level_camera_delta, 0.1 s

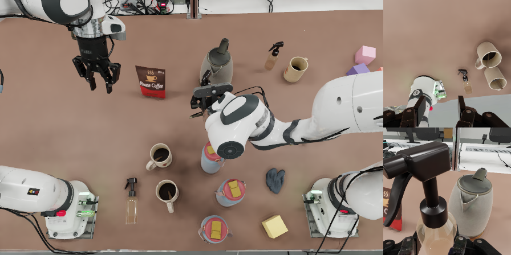R 40 793 451, -15 56 82, 98 -1 18, 42. L -299 656 389, -11 89 -44, 97 1 -23, 47. Camera 1036, -2 93 36, 100 2 0

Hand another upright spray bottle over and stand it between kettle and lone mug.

R552507509501506502460 L479516460500493499501
